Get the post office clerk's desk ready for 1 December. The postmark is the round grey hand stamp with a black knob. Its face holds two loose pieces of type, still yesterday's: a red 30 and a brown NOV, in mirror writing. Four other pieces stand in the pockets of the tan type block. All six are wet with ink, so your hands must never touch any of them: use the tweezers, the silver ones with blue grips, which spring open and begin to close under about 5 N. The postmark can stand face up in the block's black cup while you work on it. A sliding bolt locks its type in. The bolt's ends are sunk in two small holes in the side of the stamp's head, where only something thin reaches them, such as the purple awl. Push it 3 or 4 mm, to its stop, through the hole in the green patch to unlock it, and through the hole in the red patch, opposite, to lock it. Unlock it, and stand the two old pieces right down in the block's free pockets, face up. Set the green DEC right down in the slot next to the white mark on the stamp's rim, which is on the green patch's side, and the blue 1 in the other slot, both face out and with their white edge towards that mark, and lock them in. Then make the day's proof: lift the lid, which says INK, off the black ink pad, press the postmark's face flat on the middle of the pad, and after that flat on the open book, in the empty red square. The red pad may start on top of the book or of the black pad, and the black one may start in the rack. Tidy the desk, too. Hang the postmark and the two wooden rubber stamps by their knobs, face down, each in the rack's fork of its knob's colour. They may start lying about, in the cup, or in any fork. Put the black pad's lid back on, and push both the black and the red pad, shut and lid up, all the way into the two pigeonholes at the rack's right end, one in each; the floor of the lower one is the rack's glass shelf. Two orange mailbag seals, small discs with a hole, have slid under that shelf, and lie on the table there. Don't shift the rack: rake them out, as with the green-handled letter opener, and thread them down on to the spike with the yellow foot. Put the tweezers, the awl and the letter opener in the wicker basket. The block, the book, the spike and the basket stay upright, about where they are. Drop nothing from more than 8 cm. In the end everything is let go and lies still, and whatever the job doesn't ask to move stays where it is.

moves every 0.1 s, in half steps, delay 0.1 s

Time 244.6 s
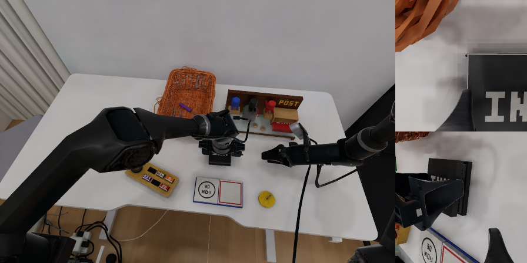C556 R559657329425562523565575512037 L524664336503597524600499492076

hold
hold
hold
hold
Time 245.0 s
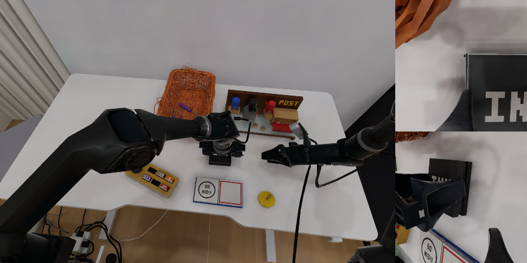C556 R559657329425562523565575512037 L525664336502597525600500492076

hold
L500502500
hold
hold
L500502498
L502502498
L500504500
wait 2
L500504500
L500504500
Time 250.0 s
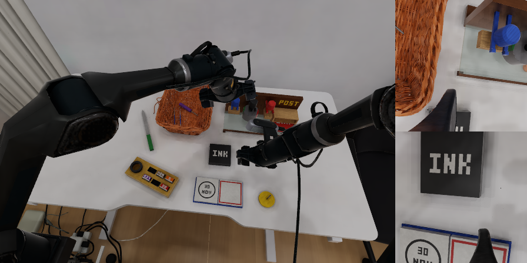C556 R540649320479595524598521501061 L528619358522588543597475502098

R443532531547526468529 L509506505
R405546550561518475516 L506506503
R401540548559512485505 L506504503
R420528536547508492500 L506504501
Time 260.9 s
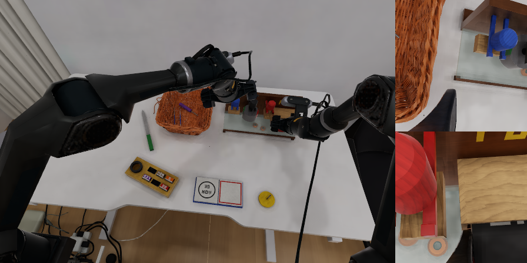C556 R584657363509578561599499487076 L529620359523587545597474502098

R501498508
R501498508
R501498508
R501498508500500500514
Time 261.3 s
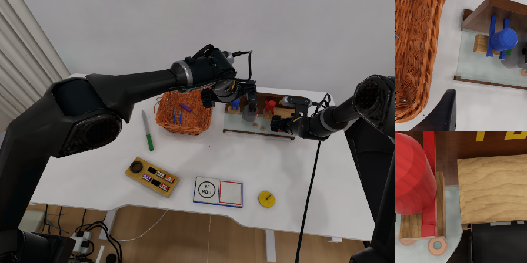C556 R584657363509579561599499487076 L529620359523587545597474502098

R501498508500500500511
R500500504500500500507
hold
hold
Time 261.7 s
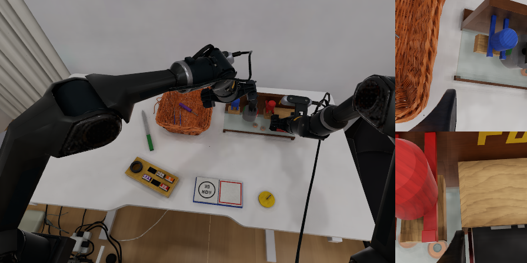C556 R585657364509579561599498488086 L529620359523587545597474502098

hold
hold
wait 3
R499484488 L476500483494504499460
R497468474 L452502467488506497460
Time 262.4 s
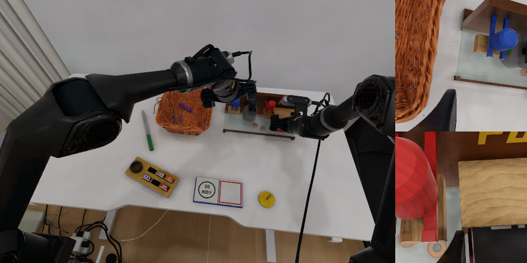C556 R585657364509579561599498488086 L529620358522587544597474501084

R494460466 L409504442481506492460
R493462459 L381502428476502485470
R493486461492498501500 L362512424479494478483
R492504465490498501500 L358520424485488476494
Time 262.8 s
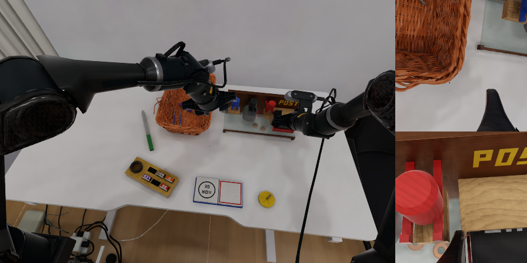C556 R585648363510575565599499487086 L511622346528591532595470503035

R494514468490498501500 L357536432495480476500
R492518467488496499500 L358546436502474480500
R492518469488496499500 L356560457515466492500
R492516471490496499500 L354568475525460503500
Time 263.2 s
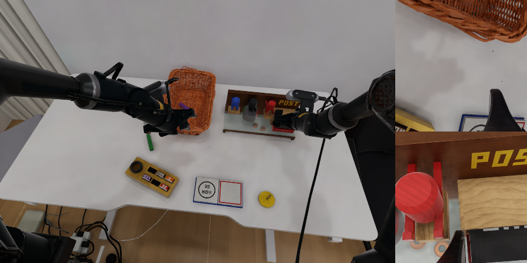C556 R585648362510576565599500486086 L487629334534588533590460516034

R493514475490498499500 L401546494521470508500
R494510483492498499500 L408558523530472531500
R497506490 L405582546536472552500
R498502496 L404612556539472570500
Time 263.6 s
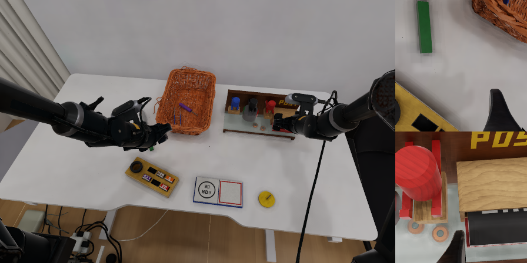C556 R584650359509578562599499487086 L474638335521585549590464524034

L414620557535474576500
L446588553529482561500
L467558544522488546500
L481528524513492525500
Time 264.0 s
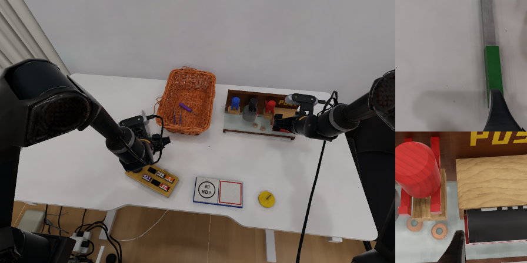C556 R584650359509579561599498487086 L463657344484575564595494530034

L487510510506494513500
L488502501503496506500
L490500499
L492502499
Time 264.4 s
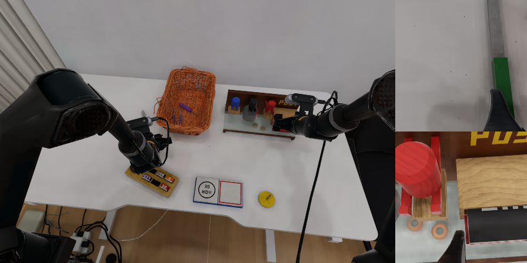C556 R584650359509579561599498487086 L462659346478571567595499532034

L492502499
L494502499
L496500498
hold
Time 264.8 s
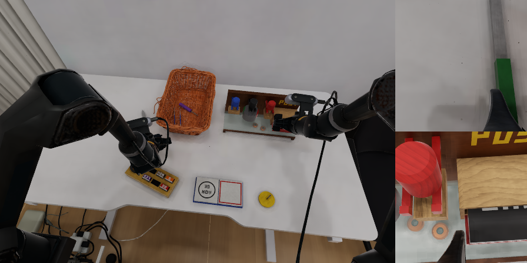C556 R584650359509579561599498487086 L461659346477571567595500533034

hold
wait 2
L497520510
L495542523
L493544527
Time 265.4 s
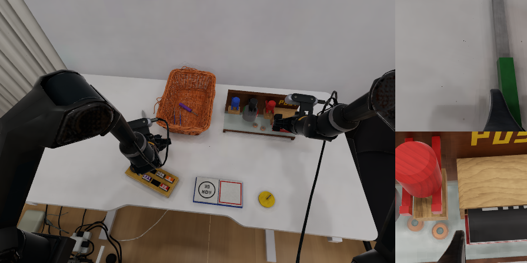C556 R584650359509579561599498487086 L461661346476571567595501532034

L495536529
L497522525
L500516518
L502508514502500498487
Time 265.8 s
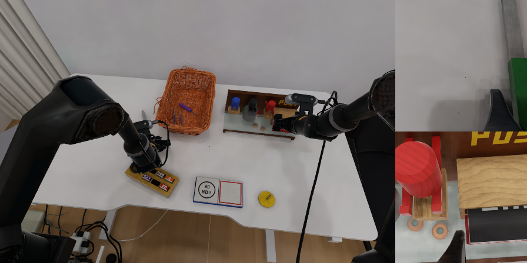C556 R584650359509579561599498487086 L459667349476571566595502533034

L501502510502500498487
L501502506500500498493
L498502504
L498502504
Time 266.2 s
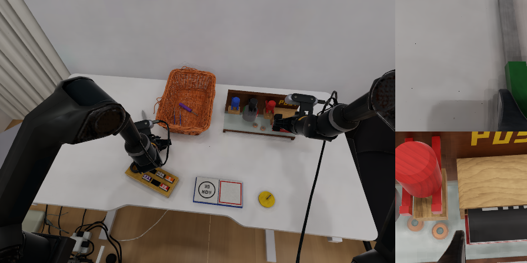C556 R584650359509579561599498487086 L460668350476570567595501532021

L498502504
L500502502500500498484
L502502502500500498484
L502502500500500498493
L502502500500500498493
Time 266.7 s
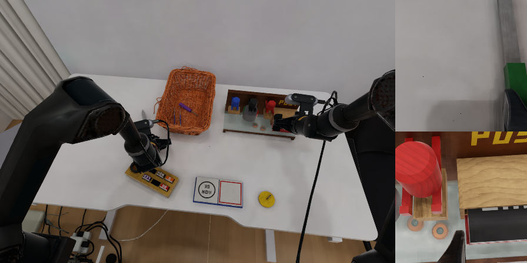C556 R584650359509579561599498487086 L460668351477570567595501532013

L502502498500500498493
hold
hold
hold
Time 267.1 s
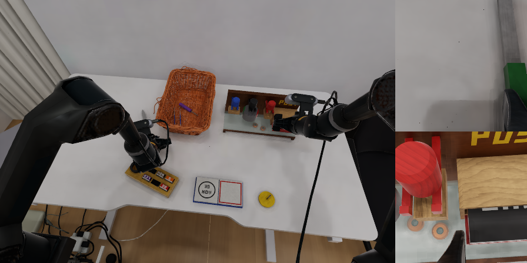C556 R584650359509579561599498487086 L460668351477570567595500532013

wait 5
R503504492504488496500 L498474496
R506506483505478489500 L495446493498502502490
R509504475508462485500 L489408461496510502490
R515502472512454482500 L482378434498518504490
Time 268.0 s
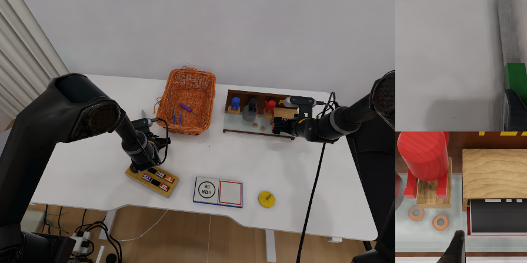C556 R584651357507578562600495496086 L460664349478572566595500531014

R516502466514446486500 L483368407500528502490
R515504460517440490500 L486368395502534500490
R512508452520436500500 L497372390505544495490
R510512444521432508500 L509374388509550491490
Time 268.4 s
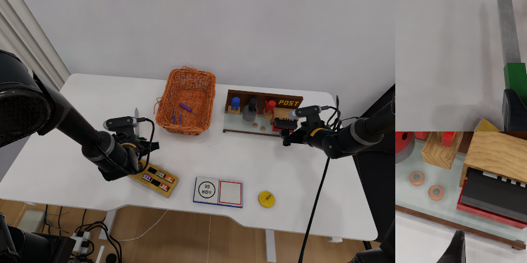C556 R587651351490572569594485529086 L455641331489573567599501515014

R507512441524430515500 L537386385514564484490
R503508439527430521500 L559396382516574480490
R501504456522442519500 L602444407509574491490
R498498468518456516500 L633486434504568502490
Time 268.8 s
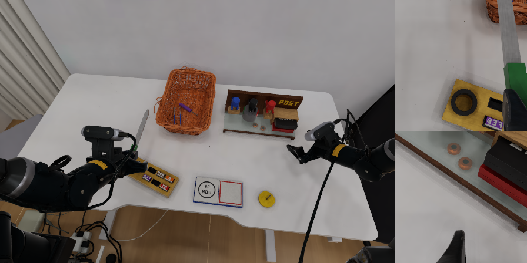C556 R589653342463563568581486557086 L461626314518570569598493482014

R496498482511474511500 L650532472501552512490
R497498492507488507500 L655558500500540514490
R498500496503496506500 L649574521501526512490
L640580530503520510490
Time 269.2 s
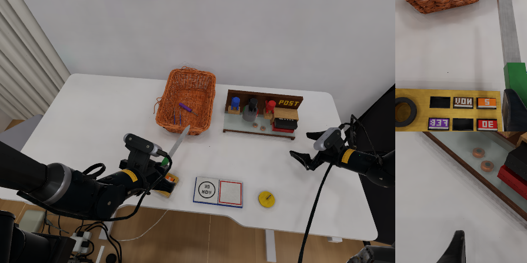C556 R588652339450557565572485568086 L486635309532574560589499454014

L633584539504514504490
L632586545504512502490
L629588549506510497490
L625588554507508495490
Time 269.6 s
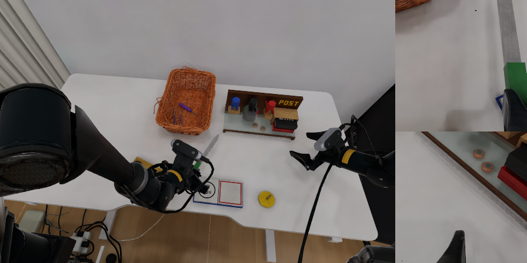C556 R588652339449556566572486568086 L507653314533575557586502448014

L600568549507506493490
L581550541507504493490
L558528531507504493490
L547516527507502493490
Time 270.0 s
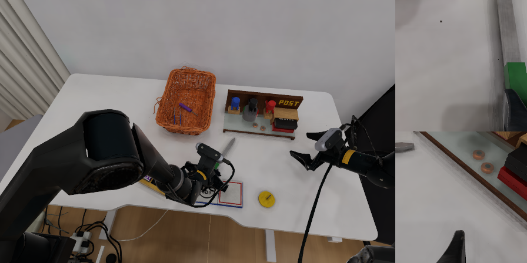C556 R588652339449556566572486568086 L519665320536574558585501447014

L530508515505502495490
L515502508
L506498503
L506498503
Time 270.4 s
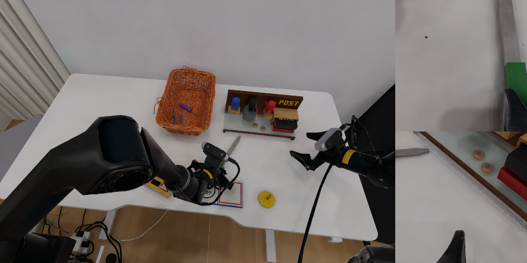C556 R588652339449556566572486568086 L523667322538572559584500446014

L506496503
L506496501
L504496502
L504496502
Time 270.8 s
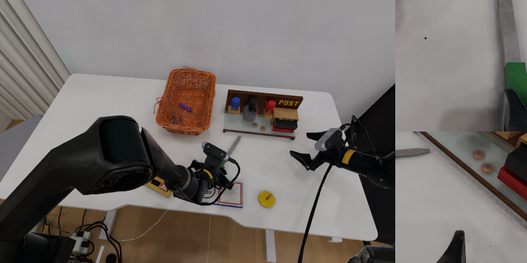C556 R588652339449556566572486568086 L523667322538571559584500446014

L504496502
L502496502
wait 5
L507500507
L512502513502500500490
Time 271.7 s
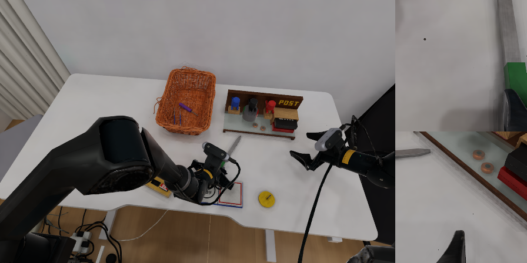C556 R588652339449556566572486568086 L523667322538571559584500446014

L524500531
L530498549
L535496560
L536496564
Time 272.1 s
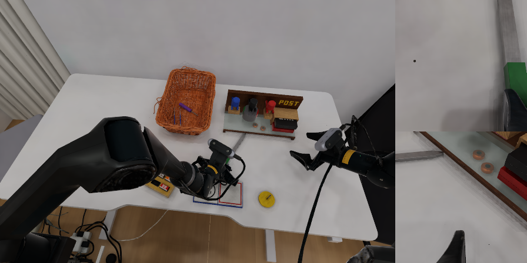C556 R588652339449556566572486568086 L528667327539571559583501444014

L536498564
L535498560
L535498556
L532498553
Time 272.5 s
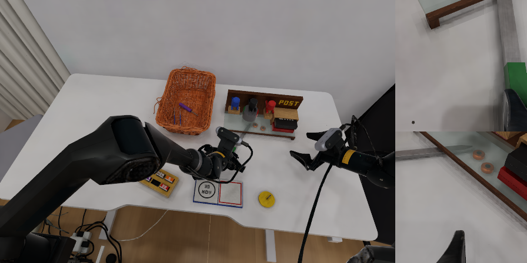C556 R588652339449556566572486568086 L535667339539570559583501445014

L525498537500506500490
L517500522500512500490
L511500511500518500490
L511500505500520500490
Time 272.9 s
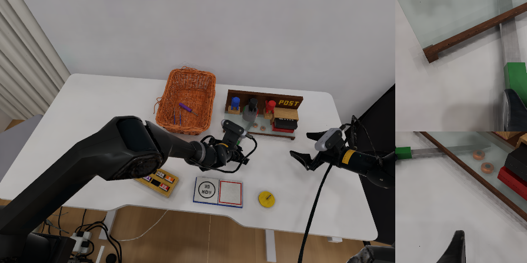C556 R588652339449556566572486568086 L538667343540571558581502442014

L510498501500520498490
L510496499498518498490
L508498499498516498490
L506498499498516500490
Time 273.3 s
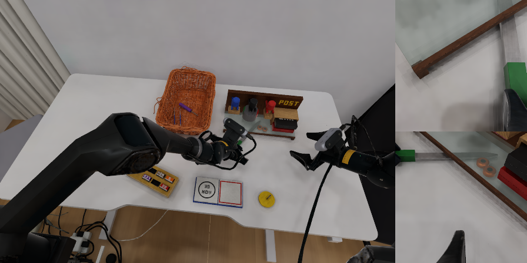C556 R588652339449555566572486568086 L540668343548571553573502432014

L506498499498514500490
L504498500498514500490
L504496498498512498490
L506498497498512498490
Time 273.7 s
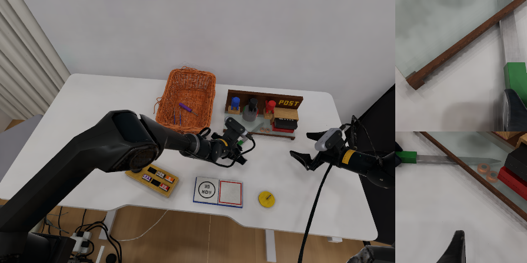C556 R588652339449555566572486568086 L540668344551571549568502427014

L504498498498512498490
L504498500498510500490
L512498486498508500490
L521498473
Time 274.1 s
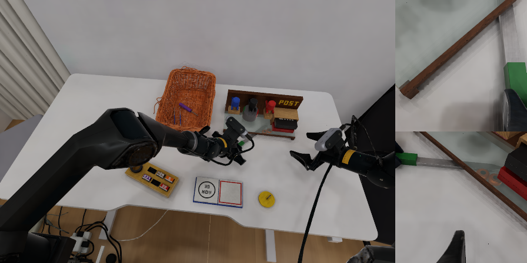C556 R588652339449555566572486568086 L541668343555571545563502422014

L530498462
L535498454
L537498453
L535498456
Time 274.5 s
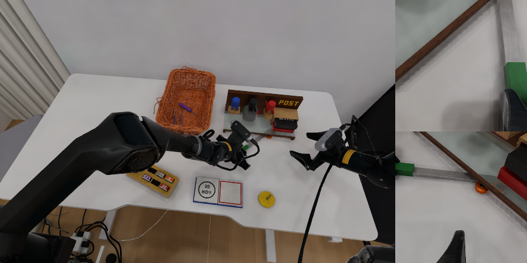C556 R588652339449555566572486568086 L546667337555571544561502421014

L533498458
L533498458
L533496460
L533496460
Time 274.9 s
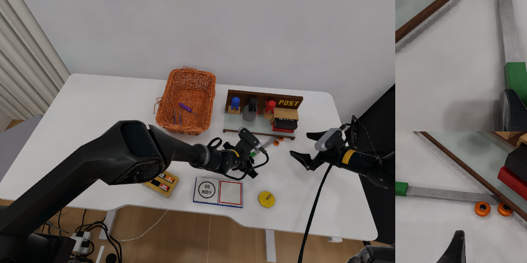C556 R588652339449555566572486568086 L551667330555571543561501421014

L530496464
L528496466
L520496480
L511496491
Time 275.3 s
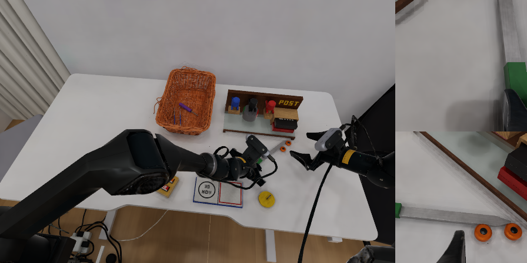C556 R588652339449555566572486568086 L555667324555571543560501420014

L504496500
L502496502
L502496502
L502496504
L502496502
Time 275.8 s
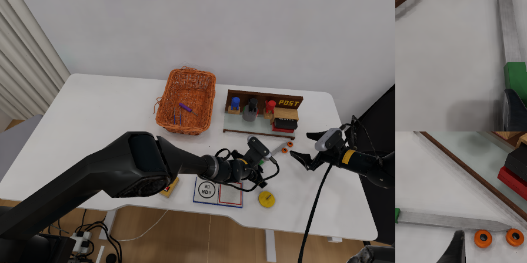C556 R588652339449555566572486568086 L555667324555571544561502420014

L502496502
L502498500
L504498500
hold
